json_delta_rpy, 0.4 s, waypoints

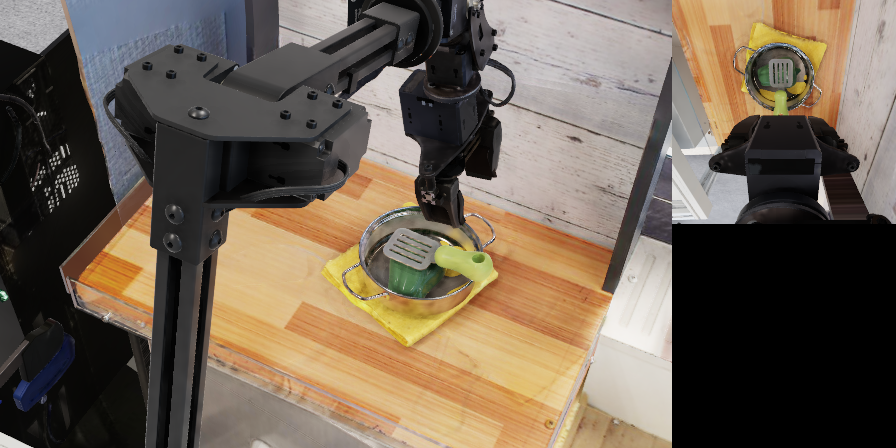R 354 -19 119, -1 -18 -98, 100 -3 0, 50. Camera -162 -193 684, 58 32 -75, 48 -88 0

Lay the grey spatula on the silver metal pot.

{"arm": {"position": {"x": -0.6, "y": 1.2, "z": 3.2}, "rotation": {"roll": 0.5, "pitch": -0.2, "yaw": 0.1}, "grip": 1.00}}
